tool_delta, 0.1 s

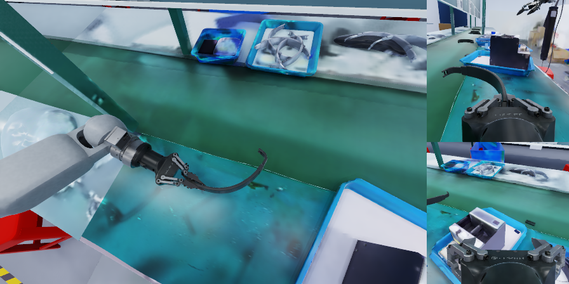R 389 231 -289, -1 59 81, 100 1 1, 102. L -86 412 62, 86 28 -43, -43 -8 -90, 10. Camera 504, -12 90 42, 99 14 0

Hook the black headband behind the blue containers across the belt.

L512478485512507486490
